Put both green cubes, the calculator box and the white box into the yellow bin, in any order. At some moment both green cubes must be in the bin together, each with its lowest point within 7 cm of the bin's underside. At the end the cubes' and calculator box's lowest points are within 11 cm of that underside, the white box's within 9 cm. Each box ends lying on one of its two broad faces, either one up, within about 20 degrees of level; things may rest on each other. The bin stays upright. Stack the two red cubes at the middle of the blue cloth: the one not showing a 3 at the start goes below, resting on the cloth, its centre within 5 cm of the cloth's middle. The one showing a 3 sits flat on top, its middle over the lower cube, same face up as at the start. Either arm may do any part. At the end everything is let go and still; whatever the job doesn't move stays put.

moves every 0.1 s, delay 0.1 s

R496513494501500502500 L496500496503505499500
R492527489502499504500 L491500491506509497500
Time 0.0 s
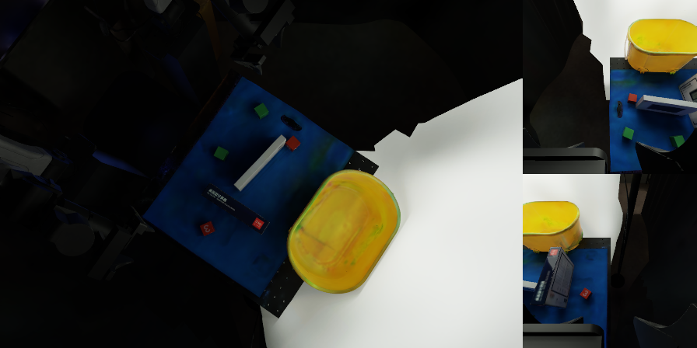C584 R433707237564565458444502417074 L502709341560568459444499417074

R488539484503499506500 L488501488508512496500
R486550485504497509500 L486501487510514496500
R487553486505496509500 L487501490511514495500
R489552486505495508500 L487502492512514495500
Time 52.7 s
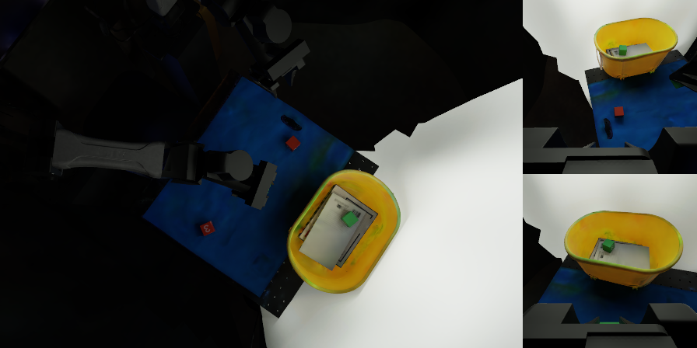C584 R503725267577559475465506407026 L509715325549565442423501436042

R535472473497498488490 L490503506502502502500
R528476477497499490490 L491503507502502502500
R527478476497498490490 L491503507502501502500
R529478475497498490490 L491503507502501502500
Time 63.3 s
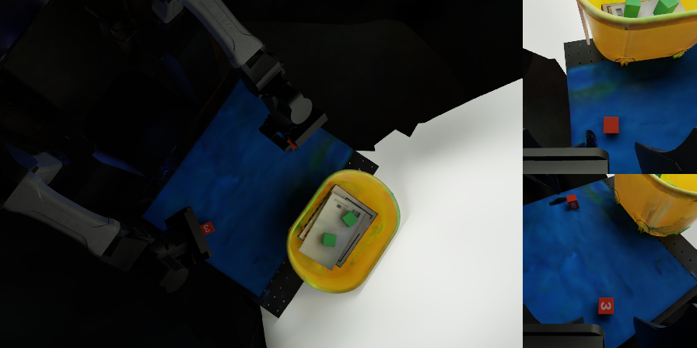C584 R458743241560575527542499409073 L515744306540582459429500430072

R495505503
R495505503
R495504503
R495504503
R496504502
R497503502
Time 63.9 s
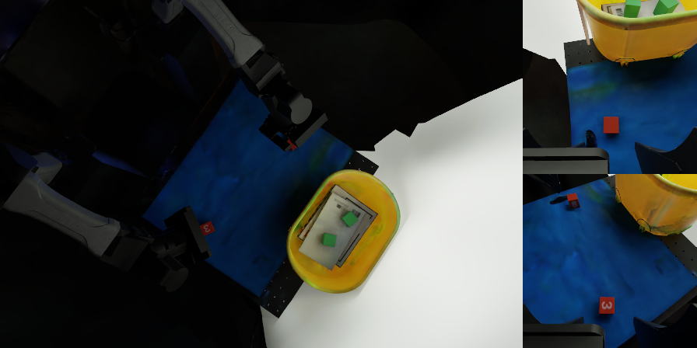C584 R457743241560575528542500409073 L515744306540582459429500430072

R497503502
R497503502
R497503502
R497503502
R497502501
R498502501
hold
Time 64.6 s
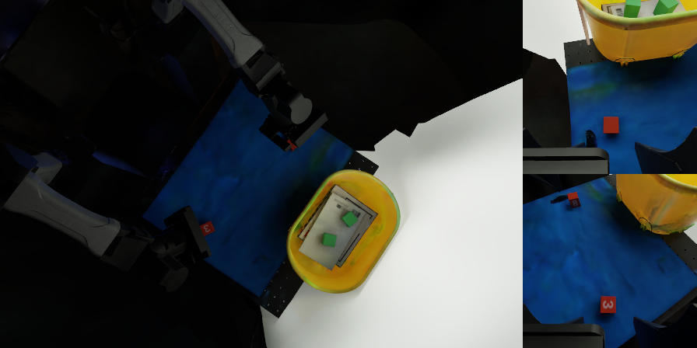C584 R457744242559575528542500409073 L515744306540582459429500430072

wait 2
L508507490498500497500
L517515480495500495500
L517515480495500495500
L515521483497499496493
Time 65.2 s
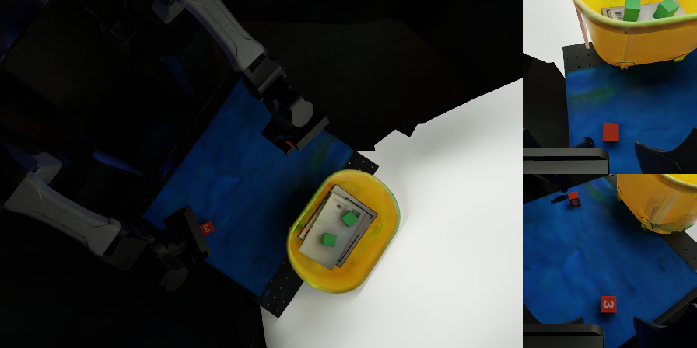C584 R457744242559576528542501409073 L518748303542580457429500430072

L513522486497499497493
L509523491499499499500
L503526497502500501500
L499523502503500503488
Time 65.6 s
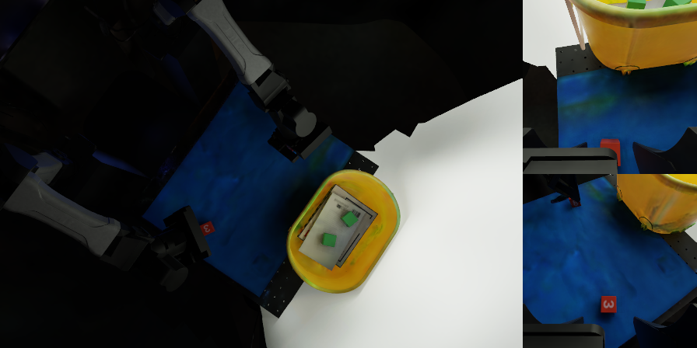C584 R457744242559576528542501409073 L521755300543579457429500430066

L497519504504500503487
L497512503503500502460
L498506503502500501460
L498502502501500500460
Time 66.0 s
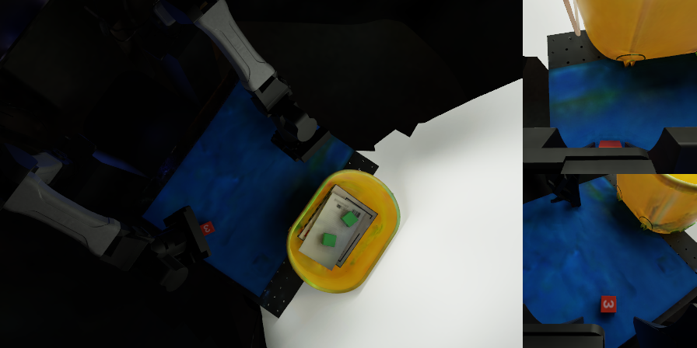C584 R457744242559576528542501409073 L520760300540582459429500430035

L498501502501500500473
L498501502501500500474
L498501502501500500474
L498501502
L499501502
L499501502
L499501502
L497485502500501500490
L495469501499502499490
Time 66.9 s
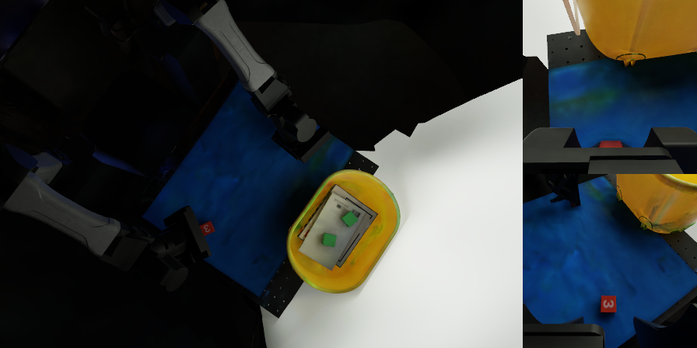C584 R457744242559576528542501409073 L520760300541582459429500430026

L481458489498509498490
L468448475497517497490
L461452466496520497490
L460464464497520497490
